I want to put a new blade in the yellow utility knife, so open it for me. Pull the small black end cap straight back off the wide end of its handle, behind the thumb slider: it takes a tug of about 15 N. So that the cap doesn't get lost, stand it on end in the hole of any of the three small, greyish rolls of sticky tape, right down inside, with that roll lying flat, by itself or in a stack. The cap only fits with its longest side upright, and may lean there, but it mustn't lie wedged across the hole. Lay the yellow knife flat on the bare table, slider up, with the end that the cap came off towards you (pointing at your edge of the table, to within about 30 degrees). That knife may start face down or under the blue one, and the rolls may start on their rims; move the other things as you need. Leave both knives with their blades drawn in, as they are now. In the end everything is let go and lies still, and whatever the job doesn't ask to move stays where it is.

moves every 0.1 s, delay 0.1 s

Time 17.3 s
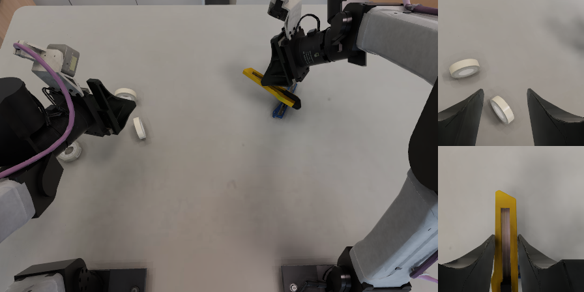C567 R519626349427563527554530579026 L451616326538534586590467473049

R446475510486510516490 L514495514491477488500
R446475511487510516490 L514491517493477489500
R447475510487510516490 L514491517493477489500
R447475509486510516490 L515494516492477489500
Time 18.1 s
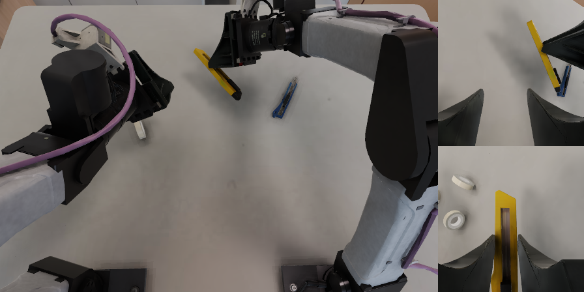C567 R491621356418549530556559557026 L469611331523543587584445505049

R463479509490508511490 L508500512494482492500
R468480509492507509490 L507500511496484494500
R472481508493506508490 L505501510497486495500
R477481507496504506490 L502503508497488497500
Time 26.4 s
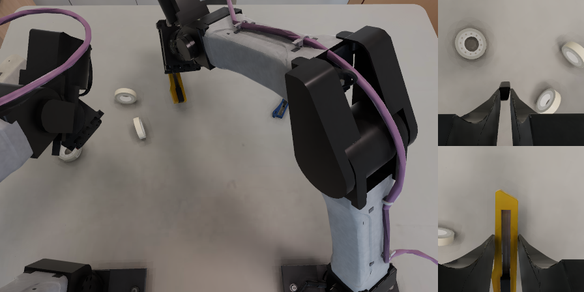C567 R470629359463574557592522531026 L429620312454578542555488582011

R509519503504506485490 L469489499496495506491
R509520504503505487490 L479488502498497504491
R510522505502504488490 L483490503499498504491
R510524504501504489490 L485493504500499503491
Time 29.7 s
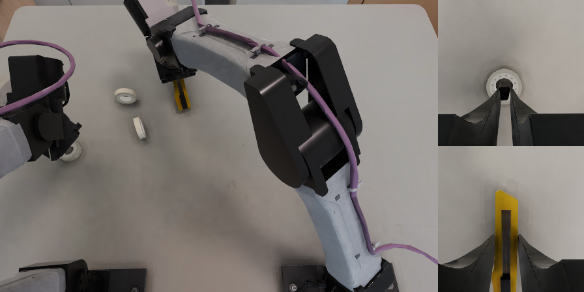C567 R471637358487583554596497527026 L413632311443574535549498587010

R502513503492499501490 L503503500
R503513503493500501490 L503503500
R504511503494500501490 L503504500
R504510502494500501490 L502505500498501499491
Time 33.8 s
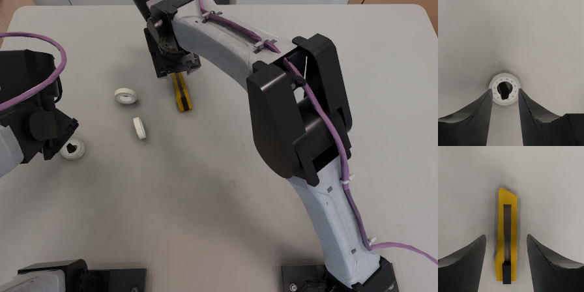C567 R472632358484586548596501529046 L412626311444573538550493587029

R514462494503500502500 L488468495504502501500
R511480497 L493481497502503500500
R508491498 L497489499
R505494499 L499494500
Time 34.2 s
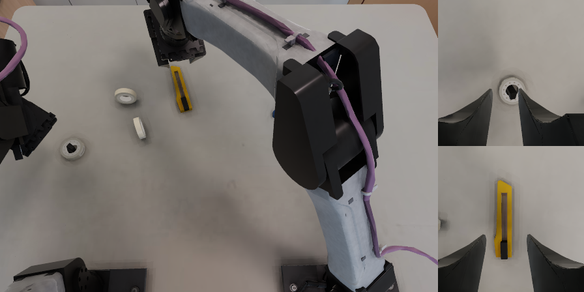C567 R474622357483585550596502529046 L408618309443572540549491587029

R504493499 L499495500
R504492500 L499494500
R503492500 L499494500
R503492500 L499495500
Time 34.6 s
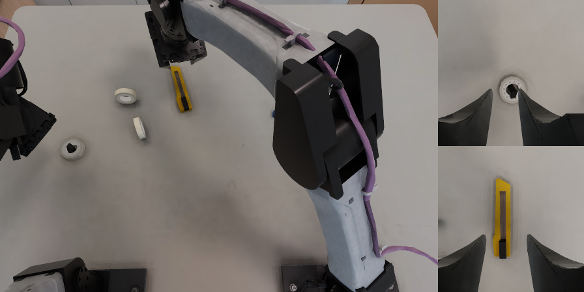C567 R475622356483585550596502529046 L409618309444572541550491586029

R502492500 L499497500
R501495500
hold
hold
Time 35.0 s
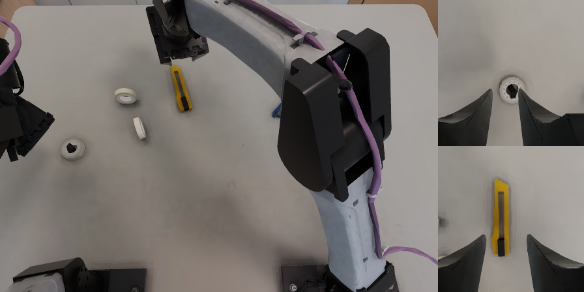C567 R476620357483584551596502529046 L408617309444572542551490585029

R500502500
R500502500
R500502500
hold
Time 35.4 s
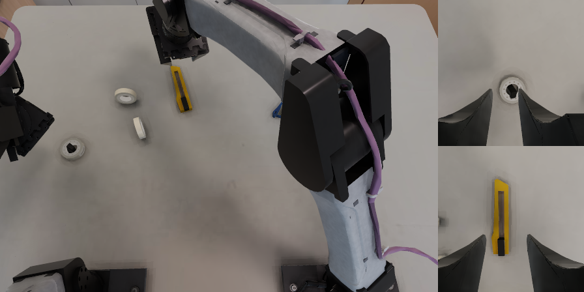C567 R476620357482584551596502529046 L408617309444572542551490585029

hold
hold
hold
hold
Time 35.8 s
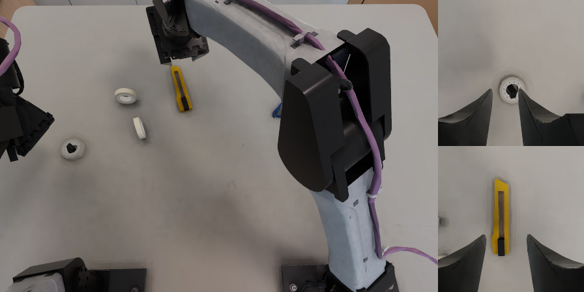C567 R476620357482584551596502529046 L408617309444572542551490585029

hold
hold
hold
hold
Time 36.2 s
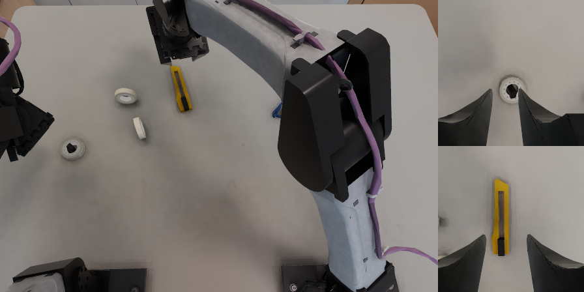C567 R476620357482584551596502529046 L408617309444572542551490585029

done
